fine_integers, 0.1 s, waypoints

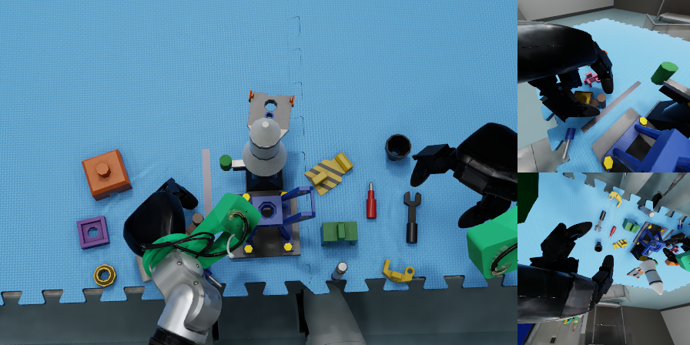R 285 -208 190, -15 34 -93, 67 72 16, 61, tips -5 47 136, -8 117 134, -43 38 56. L 319 99 37, 13 -33 -94, -94 -34 -1, 34, tips 9 -65 134, 8 -104 135, -37 -38 67. Camera 79 29 1040, 29 -2 -96, -7 -100 0
28476,-20831,19015,-10010,-26651,-3966,6109,-509,4662,13616,-764,11747,13443,-4285,3841,5619,31890,9910,3739,23852,-16687,4372,3442,947,-6532,13372,777,-10421,13480,-3749,-3759,6665

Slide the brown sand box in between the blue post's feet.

28470,-20732,18946,-10043,-26699,-4016,5975,-529,4520,13617,-796,11886,13442,-4285,3842,5618,31797,9927,3648,23818,-16758,4523,0,1096,-7661,13045,1008,-9467,13144,-3749,-3759,6664
